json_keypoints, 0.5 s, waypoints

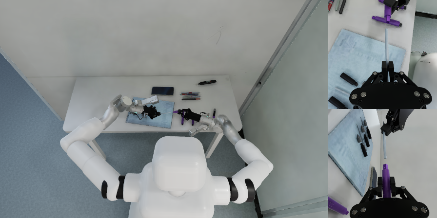R 515 -49 106, 39 91 -9, 15 3 99, 14. L 494 87 111, 18 -75 -64, -97 -23 0, 4. Camera -152 49 1179, 54 0 -84, 2 -100 1
{"right": {"points": [467.8, -159.1, 117.2, 512.5, -49.9, 89.4, 517.7, -48.8, 123.0]}, "left": {"points": [472.5, 176.4, 188.4, 482.5, 84.2, 111.3, 505.5, 89.7, 111.4]}}

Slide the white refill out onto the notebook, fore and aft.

{"right": {"points": [432.2, -170.4, 131.3, 511.3, -88.7, 91.7, 520.2, -91.1, 109.5]}, "left": {"points": [454.3, 169.1, 159.6, 512.3, 96.9, 82.7, 526.4, 111.1, 82.6]}}
